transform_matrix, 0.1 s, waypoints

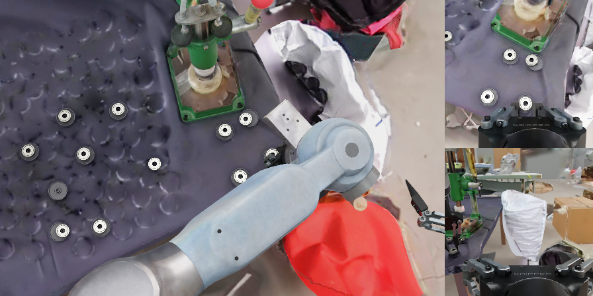R 412 -210 110, 95 14 -29, 15 -99 0, 103. L 524 14 27, 27 12 -95, 42 -91 0, 21. Camera 291 183 1215, 22 -7 -97, -31 -95 0
right matrix: 0.288 0.147 0.946 0.412 0.042 -0.989 0.141 -0.210 0.957 -0.001 -0.291 0.110; gripper: 0.103
left matrix: 0.865 0.422 0.271 0.524 0.404 -0.906 0.123 0.014 0.297 0.003 -0.955 0.027; gripper: 0.021

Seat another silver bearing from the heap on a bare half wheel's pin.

left matrix: 0.859 0.435 0.269 0.523 0.416 -0.900 0.126 0.013 0.297 0.004 -0.955 0.024; gripper: 0.018
